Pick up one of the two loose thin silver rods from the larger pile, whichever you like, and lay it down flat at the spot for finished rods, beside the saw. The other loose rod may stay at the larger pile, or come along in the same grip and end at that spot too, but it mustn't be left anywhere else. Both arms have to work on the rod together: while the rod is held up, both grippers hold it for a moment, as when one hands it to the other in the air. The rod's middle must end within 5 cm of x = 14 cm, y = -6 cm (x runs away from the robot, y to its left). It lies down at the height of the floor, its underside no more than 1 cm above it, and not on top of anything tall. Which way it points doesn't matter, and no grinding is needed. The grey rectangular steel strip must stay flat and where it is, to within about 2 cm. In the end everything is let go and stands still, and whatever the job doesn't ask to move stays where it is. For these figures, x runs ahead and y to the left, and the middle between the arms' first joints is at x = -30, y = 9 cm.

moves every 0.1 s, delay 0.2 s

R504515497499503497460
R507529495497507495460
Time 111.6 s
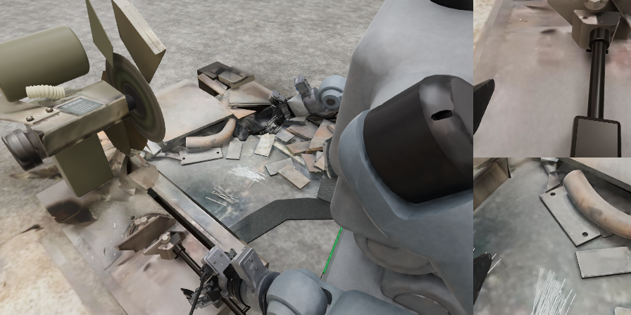C544 R513682474420557520522497597102e650615421 L472683339433557548559502581101e586606249

R507532492496507495460
R507531493497507495460
R508533494497507494460
R507532493496507494468
R506531494497507494484
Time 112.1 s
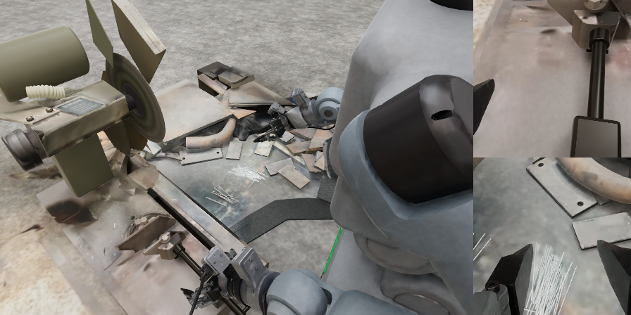C544 R516695472428564526533499594040e647619416 L472683339433557548559502581101e586606249

R506533493497507494494e490510493
R506531493497507495500e491508496
R507532493497507495500
R507533492496507494500
R507530493496506495500
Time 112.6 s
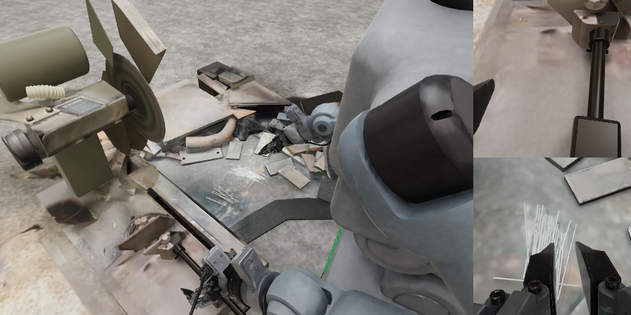C544 R520711469439573531545500589016e642624412 L472683339433557548559502581101e586606249

R503517496498504497500
R503515497499503497500
R502515497499503498500e495503504
R503516496498503497500e496502505
R503513497499502497500
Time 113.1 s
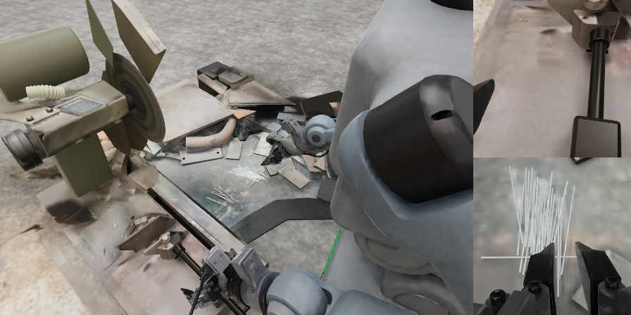C544 R522722466447578533553500585016e637628408 L472683339433557548559502581101e586606249

R501509498499502499500
R502508498499502499500
R501508499
R501508498499502499500e498500508
R501508498499502498500e498500509
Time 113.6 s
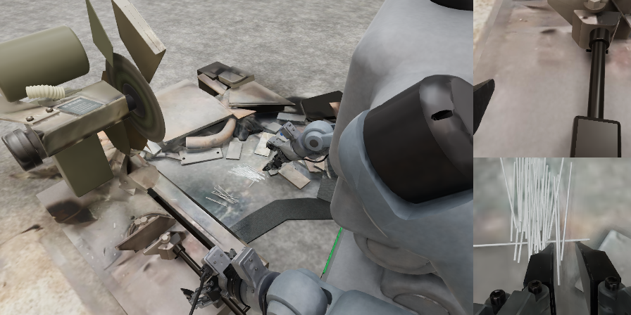C544 R524727465451580534556500583016e636630408 L472683339433557548559502581101e586606249

R500505499
R500502499
hold
hold
hold
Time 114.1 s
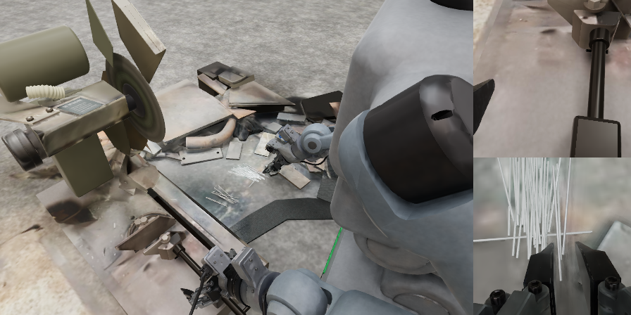C544 R524730464453581534558500582016e635630410 L472683339433557548559502581101e586606249

R502502498500500500495
R503504496500500500495
R504505496
R505505495
R505505494e504496506
R504505494e504496508
R504505496
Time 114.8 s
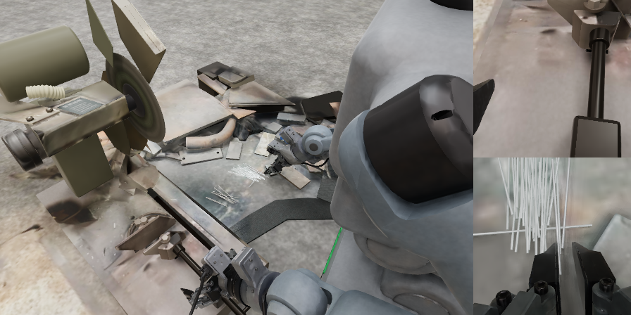C544 R525731463452581534558500581012e635629410 L472683339433557548559502581101e586606249

R503505496
R503505498
R502505499
R500504498
R499503498e499499507
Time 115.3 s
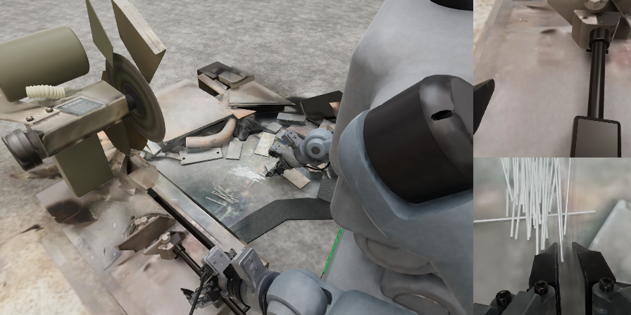C544 R527733462453581534558500581012e636628412 L472683339433557548559502581101e586606249

R498503499e499499508
R499503501
R499503500
R499502500
R500503500
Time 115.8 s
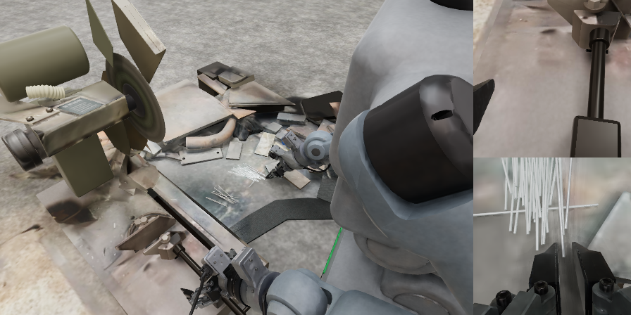C544 R527735462453581534558500582012e636628413 L472683339433557548559502581101e586606249

R500500500
R500500500
hold
hold
R501502500
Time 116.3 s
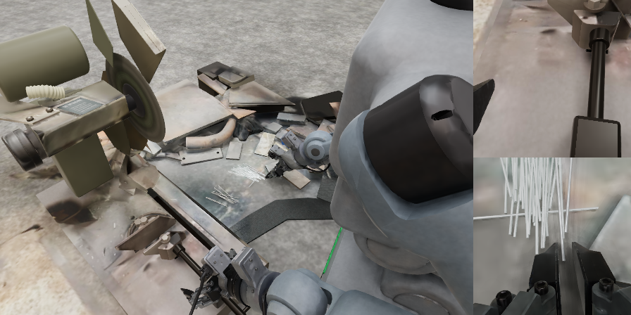C544 R526735462452581534558500582011e636628414 L472683339433557548559502581101e586606249

R501503500
R501503500500500500495
R502503499500500500495
R502503499
R502502499
R502502499
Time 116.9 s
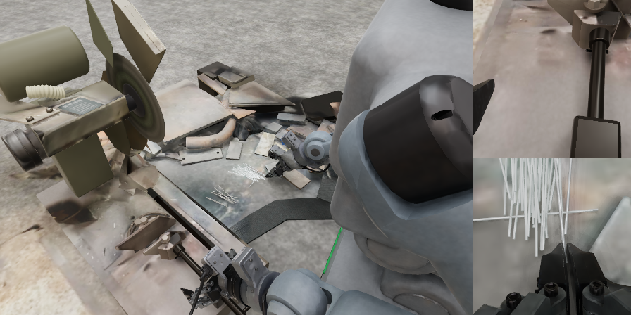C544 R526735462452581534558500582003e635628414 L472683339433557548559502581101e586606249

R502502499
R502502499
R502502499500500500496
R502502499
R502502498
R502502498
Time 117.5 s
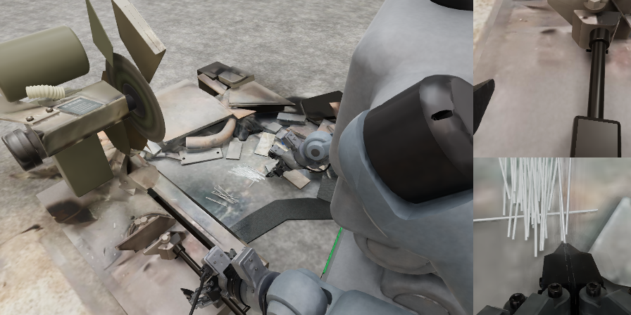C544 R526735463452581534558500582001e635628414 L472683339433557548559502581101e586606249

R502502498
R502502498500500499509
R502501499
R502501499
R501501498
R501501498
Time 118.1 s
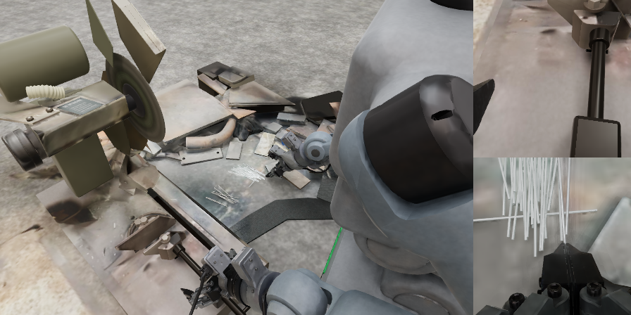C544 R526735463452580535558500581001e636628414 L472683339433557548559502581101e585606249

R501501499
R501502499
R501502498
R501494498 L501504514498506499460
R501486498 L503508528496512499460
R495482498500494501500 L502508535497515500460
R487482499500488501500 L503510535497515499460e463518492
R485487497500483500500 L502510533496515499460
R480488495501481501500 L502509535496516499469
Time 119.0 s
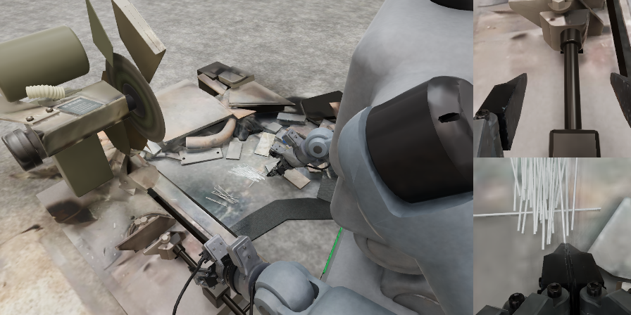C544 R527732461451582531553500585002e638626416 L473686350442560555572505570053e576611247

R480488496501480501500 L502510535496515499484
R481490495501480501500e492485541 L502509534496515499495
R481489497501481501500e489485540 L503509534496515499500
R481490494500480501500 L501509534496515499500
R481489494501480501500 L502510535496515499500
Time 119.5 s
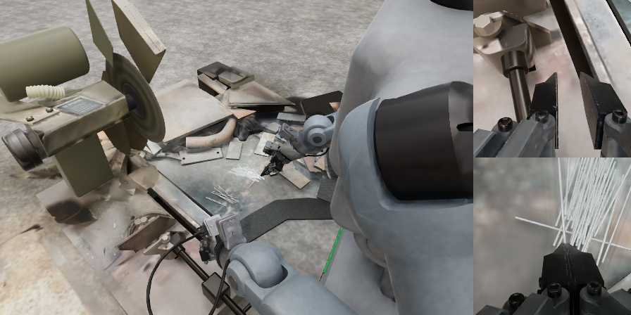C544 R520728457444582512522500598002e636620433 L475691367460566564588507547016e556620247

R482490496501481501500 L501510534496515500500
R480490496500481501500 L502510533496515499500
R481490497501480501500 L502510533495515499500
R480489497501480501500 L500510533495515500500
R481489496501481501500 L501510533496515499500
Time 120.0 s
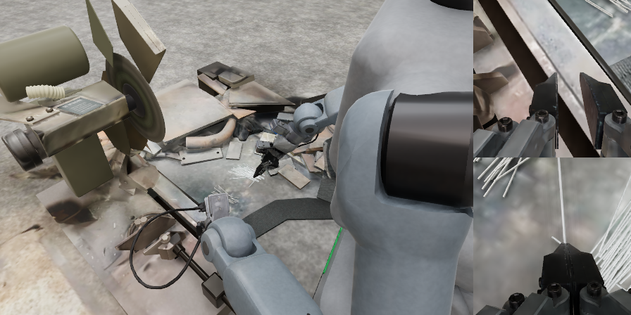C544 R513725453443582493489501599002e630615446 L478695382478571567597507524016e537628254

R481489497501481501500 L501511533496515499500
R481489496501481501500 L501511533496515500500
R481489497501481501500 L501511533495515499500
R481489497500481501500 L501511533495515499500
R480490496500481501500 L499510533496514500500
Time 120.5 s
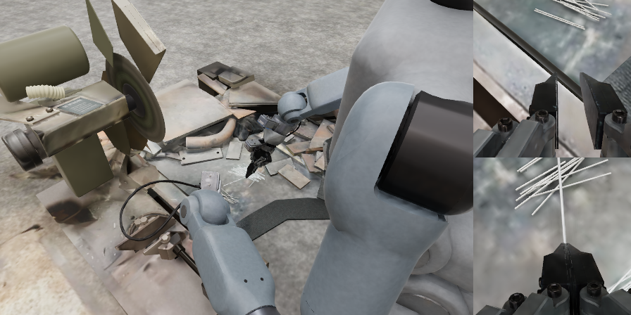C544 R505721449450582472451501587002e618613456 L480701400500577564600506493016e514632270

R480490496501481501500 L501511533496514499500
R481490496501482501500 L501510530495513499500
R483491498500485501500 L498509525496511500500
R486492499500488501500 L498508519497509500500
R491494501501494501500 L499506509498505500500
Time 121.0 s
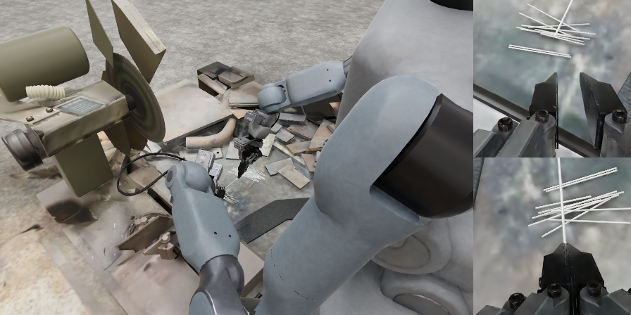C544 R498718446463582456425501566002e603614460 L482705417516581556595503468016e498631289

R492495500500495501500 L499504508498504500500
R493495498500493501500 L501505509498505500500
R490494499500494501500 L500503511499505500500
R492495500500495501500 L500503507499504500500
R493495500501496501500 L499503506498503500500
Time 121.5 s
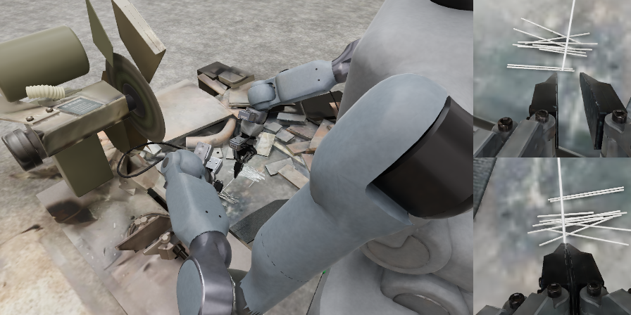C544 R495717445469582452417501556002e596614461 L483708423522583552591502458016e493629300

R494495500501496501500 L500503507499503500500
R493495498500495501500 L500502508499504500500
R493495499500495501500 L500504505498503500500
R494496501 L499501504
R496496501
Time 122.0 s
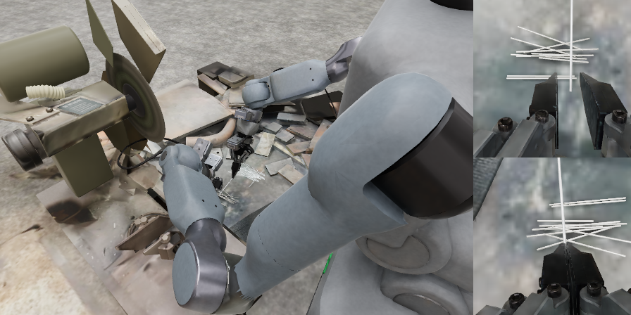C544 R494716444472582450413501549002e592614461 L483709426525584549588500453016e491628306

R497497500
R497496500
R497496500
R497496500
R497497500
R497497500
R497497501
R497497501
R498497501
R498498500
R498498500
R498498500
R498498500
R498498500
R498498501
R498498501
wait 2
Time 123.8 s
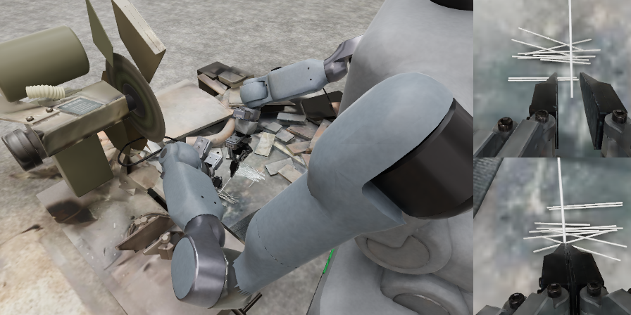C544 R493715445473582449412500548002e590614461 L483709427526584548588500452016e490628307

hold
L501506500
L502511501
L502511500
L502509499
L501508500
L502509500
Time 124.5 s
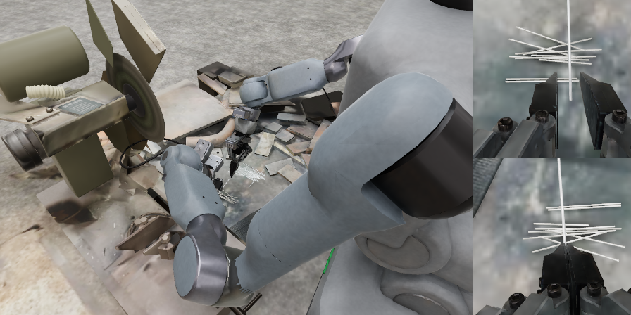C544 R492715445473582449412500548002e590614461 L483712427526584548588500452016e491628308

L502508500
L502508500
L502507502e497498501
L502505501500499499495e496497500
L499502499500500500495
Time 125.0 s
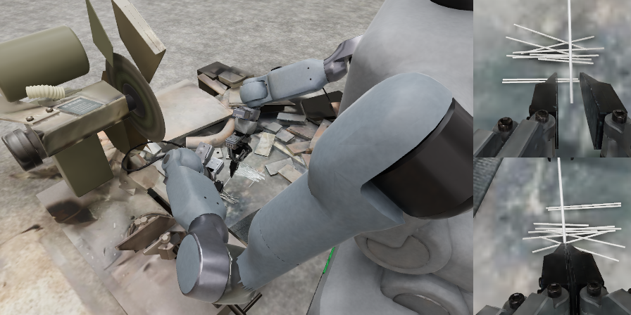C544 R492715445473582449412500548002e590614461 L484715428526584548588500452016e492628310

L497501498500500501495
L498501499500500500495
L499500500500499500495
hold
hold
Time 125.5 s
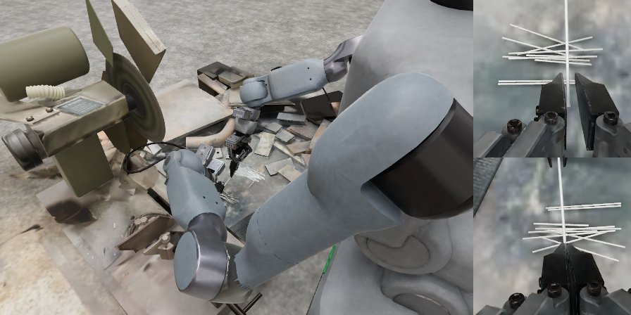C544 R492715445473582449412500548002e590614461 L484716428526584548588500452009e491628310

hold
hold
hold
L499500500500500500496
hold
hold
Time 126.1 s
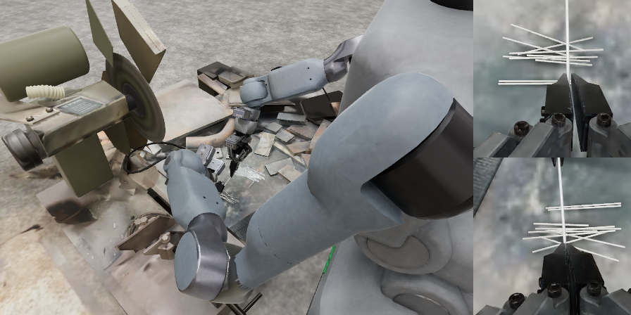C544 R492715445473582449412500547002e590614461 L484716428526584548588500453002e491628310

hold
hold
L499500499500500500508
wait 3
R500500500500500500529
R500500500500500500529
R500500500500500500520
R500500500500500500505
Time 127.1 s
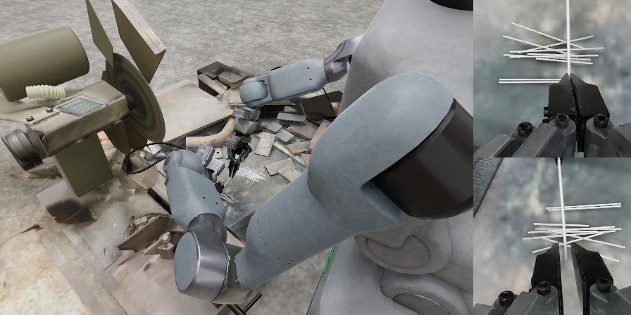C544 R492715445473582449412500547017e590614461 L484716428526584548588500453001e491628310

hold
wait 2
R505494508
R509487516
R514482523 L501514503499500501500
R516480523 L501527504497501502500
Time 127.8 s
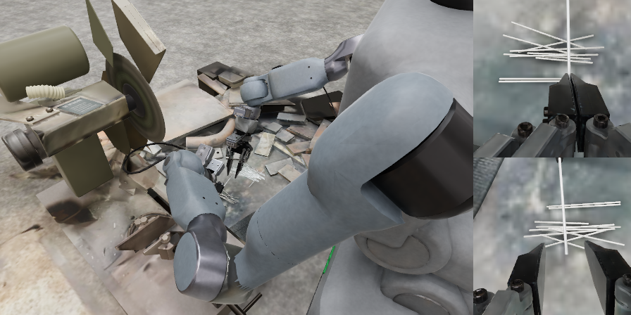C544 R493714445473582449412500547029e591613462 L484716427526584548588500453001e491628310

R511487515 L501524500497501501500
R511490512 L498519498497500501500
R513489510 L497517499497499502500
R513490514 L501516501e497496510
R510492509 L500514500498500501500e495495508
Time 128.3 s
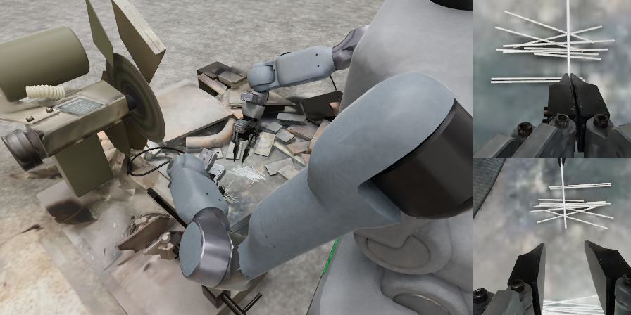C544 R499706455472582449412500547029e597608466 L484724429525586545588500452001e492628315

R508494505 L497512497497501502500
R506497503 L499510499
R503500499 L499509500
R502501498 L498510498
R502501498 L499508498
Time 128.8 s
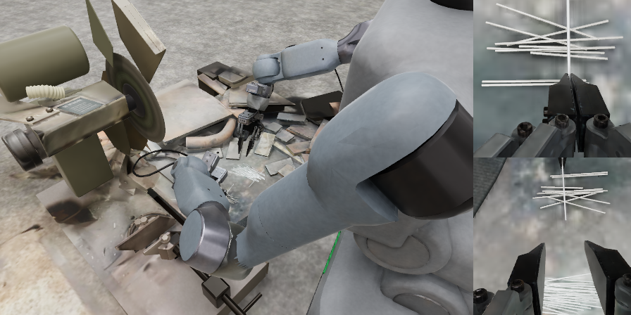C544 R503702460472582450412500548029e600605468 L485729430524587543588500452001e492627320

R502501498 L499508498
R502501498 L500509499
R502501498 L500508499e496497503
R501500498 L499505498e495497501
L497503497
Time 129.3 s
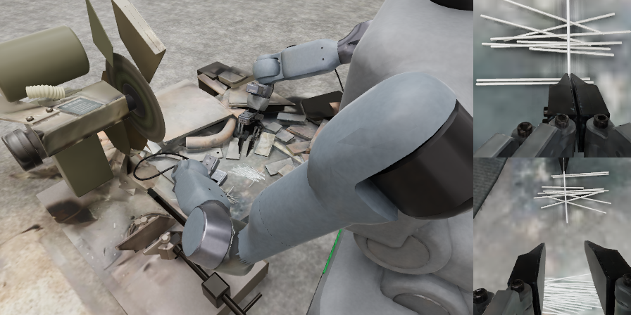C544 R503702460472582450412500548029e600605468 L484733430523587543588500452001e493627322

L497503497
L498503497
L498502498
L499502498
L499502498
L499502498
L499501498
L499501498
L499501499
hold
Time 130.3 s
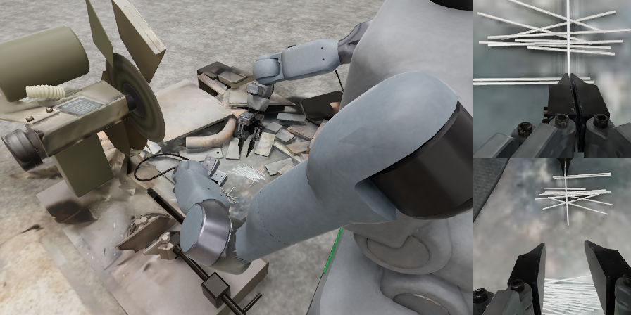C544 R503702460473582449412500547029e600605468 L485734430523587543588500452001e492626322

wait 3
L500501499500500500522
L500501499500500500523
L500501500500500500516
hold
hold
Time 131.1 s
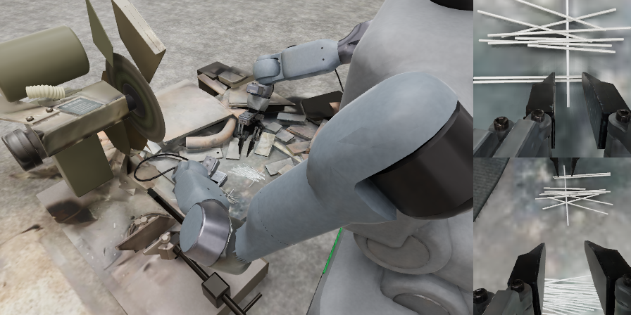C544 R503702460473582449412500547029e600605468 L484734429523587543588500452021e492626322

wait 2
L499488498
L498476496
L497465493
L497459492
L496455489
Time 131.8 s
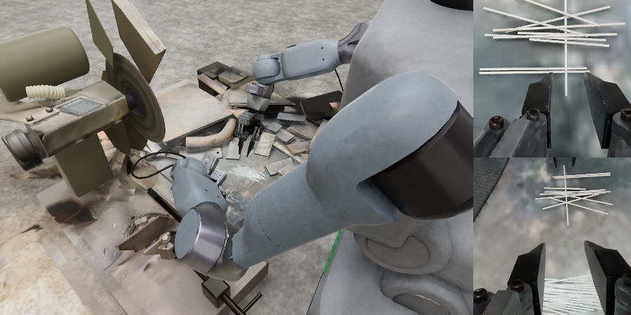C544 R503702460473582449412500547029e600605468 L484731428523588542588500452022e490626319

L497454487
L499470494
L501487501
L503498501
hold
